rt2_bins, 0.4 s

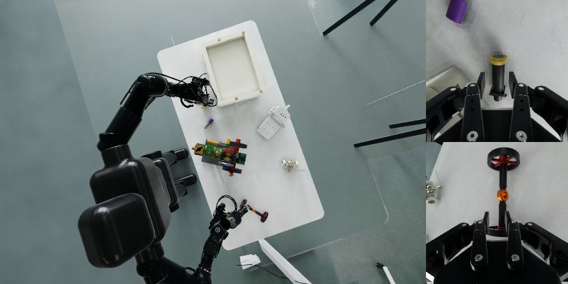R 409 -265 63, 64 0 -77, -63 -57 -53, 30. L 377 360 38, 17 -5 -98, -83 53 -17, 39. Camera 334 84 1414, 1 4 -100, 95 -32 0

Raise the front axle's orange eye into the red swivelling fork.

0 128 128 128 128 128 128 167 128 128 121 128 128 128 145
